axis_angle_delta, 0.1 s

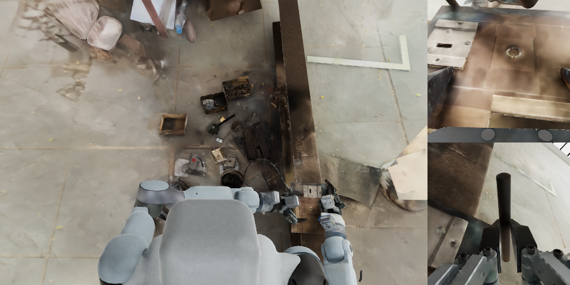R 375 -484 32, 92 -18 -36, 7 -82 57, 11. L 292 -377 5, 5 -87 -49, -100 -6 0, 101. Camera -41 -15 1315, 43 2 -90, 1 -100 -1

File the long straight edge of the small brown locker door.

right position: 0.0 0.5 -0.3; rotation: 0.73 0.48 0.49 0.5; gripper: 0.0
left position: 0.1 1.6 -2.5; rotation: 0.99 0.03 0.13 3.5
